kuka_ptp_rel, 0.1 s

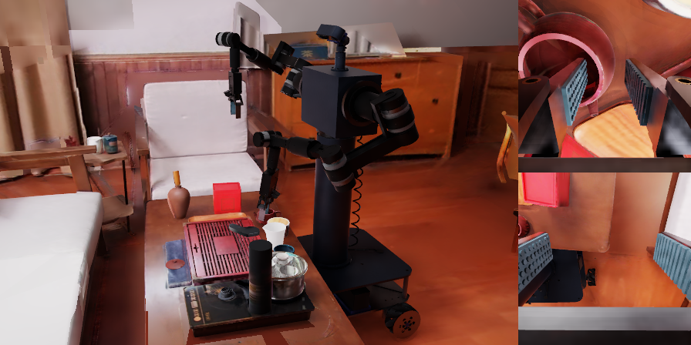R joints 30 2 -112 105 116 32, 287 -438 389, 1 4 -100, -6 -100 -4, 84. L joints 28 101 -66 122 -76 -37, 289 -62 48, 12 -11 -99, 67 74 0, 34. Camera 945 1679 919, -32 -88 -34, -94 34 0

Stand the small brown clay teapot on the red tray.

L: GRIP(32.3)
